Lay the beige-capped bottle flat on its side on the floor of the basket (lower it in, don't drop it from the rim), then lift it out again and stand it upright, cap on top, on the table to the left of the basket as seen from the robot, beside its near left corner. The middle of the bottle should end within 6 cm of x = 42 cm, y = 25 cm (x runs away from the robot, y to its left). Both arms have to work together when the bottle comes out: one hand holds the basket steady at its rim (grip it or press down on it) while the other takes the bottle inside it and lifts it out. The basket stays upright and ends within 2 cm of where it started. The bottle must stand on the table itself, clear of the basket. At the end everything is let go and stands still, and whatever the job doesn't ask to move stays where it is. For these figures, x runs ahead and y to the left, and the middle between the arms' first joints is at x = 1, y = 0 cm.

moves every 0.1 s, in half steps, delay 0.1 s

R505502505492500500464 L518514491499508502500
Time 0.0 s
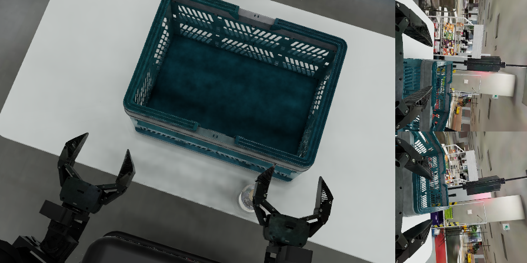C577 R556759296522499598597512479095e533736151 L459765310537497593593493463094e391731190

R509504510484500502464 L536528480499514502500
R513500511482502503469e555498497 L548538472499518504500
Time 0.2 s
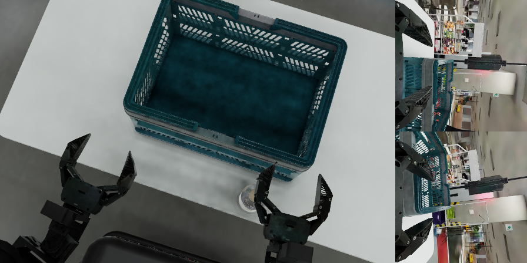C577 R557760297521504598597511478083e534736151 L461767309540498592591494460094e391731191

R514502513480502503484e573498501 L554542470497520505500
R505498517480498501500 L554542470497520505500e493512527
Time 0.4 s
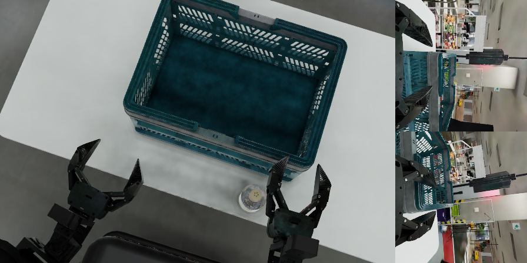C577 R559761298523512597596511476061e539736151 L466771306546499589589495454094e391732192

R501492512490498501500 L534524482499512502500e491508521
R507494510490500501500e539504512 L534526482499514502500
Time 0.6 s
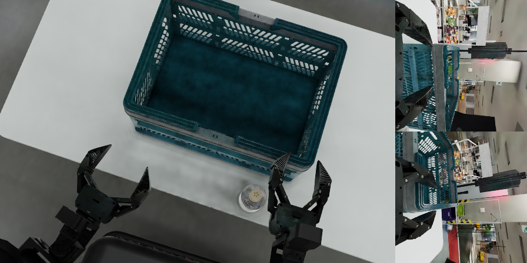C577 R559761299522518596596510476059e544736152 L471774304551501586586496449094e390733195

R512506513482500503500e547508520 L547534475499518504500
R511496518482500501500 L554542470497520505500
